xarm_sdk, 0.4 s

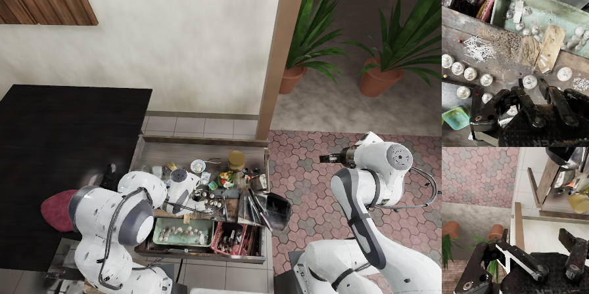R 349 -429 406, 49 1 -87, 0 100 1, 88. L 355 188 20, 0 0 -100, -16 99 0, 35. Camera -85 38 1240, 54 -3 -84, -9 -100 -2
right.set_servo_cartesian([349.3, -428.8, 405.7, 179.1, 29.6, 179.3])
right.set_gripper_position(850)
left.set_servo_cartesian([355.0, 188.0, 20.3, 180.0, -0.1, -170.8])
left.set_gripper_position(335)

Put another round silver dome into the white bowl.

left.set_servo_cartesian([355.7, 188.1, 13.3, 179.9, 0.0, -170.9])
left.set_gripper_position(336)
